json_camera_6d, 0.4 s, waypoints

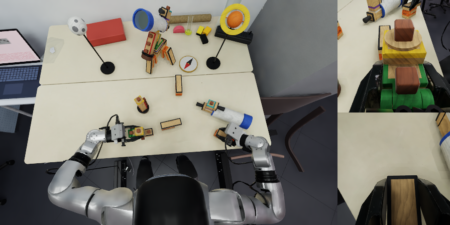R 229 91 658, -61 -16 78, 51 -83 23, 31. L -117 83 610, 95 -8 29, 16 95 -27, 31. Camera 703, 0 -27 -96
{"right": {"position": [0.229, 0.091, 0.658], "rotation": [-0.606, -0.541, -0.583, 0.515, -0.826, 0.231], "gripper": 0.031}, "left": {"position": [-0.117, 0.083, 0.610], "rotation": [0.258, -0.303, -0.917, 0.164, 0.949, -0.268], "gripper": 0.031}}

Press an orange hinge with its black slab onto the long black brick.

{"right": {"position": [0.228, 0.089, 0.652], "rotation": [-0.601, -0.533, -0.596, 0.513, -0.829, 0.223], "gripper": 0.020}, "left": {"position": [-0.115, 0.080, 0.605], "rotation": [0.248, -0.312, -0.917, 0.172, 0.946, -0.275], "gripper": 0.020}}
